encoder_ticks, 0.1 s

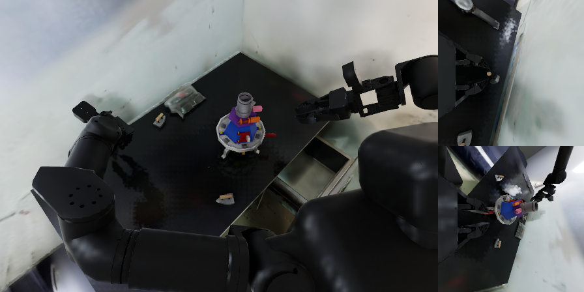R joints 63 -114 -70 -131 -95 30 4, 419 -44 181, 35 74 -58, 91 -42 0, 25. L joints 49 110 32 -81 150 22 49, 513 599 42, 34 35 -87, 73 -69 1, 27. Camera -29 326 767, 54 -12 -83, -21 -98 1
2768,756,1247,557,969,2393,2092,25,2605,3297,2417,1131,3757,2298,2609,27

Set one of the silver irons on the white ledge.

2768,756,1247,557,969,2393,2092,26,2619,3306,2416,1143,3760,2294,2596,29
